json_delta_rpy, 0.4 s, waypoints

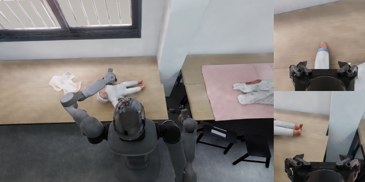R 305 -334 180, 79 23 -57, 27 -96 -1, 102. L 609 244 127, 48 17 -86, -3 -98 -21, 92. Camera -182 -37 1406, 46 1 -89, -2 -100 -2

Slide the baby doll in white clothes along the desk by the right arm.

{"left": {"position": {"x": 8.0, "y": 1.9, "z": -8.0}, "rotation": {"roll": 1.1, "pitch": 1.1, "yaw": 0.8}}}
